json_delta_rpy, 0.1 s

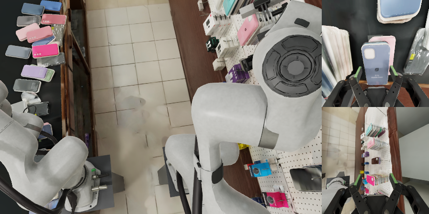R 179 -388 961, 48 -50 -72, 3 -81 58, 91. L 294 543 49, -1 -1 -100, 99 14 -1, 90. Camera -83 -30 1423, 31 -12 -94, -15 -99 8

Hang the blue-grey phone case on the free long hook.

{}
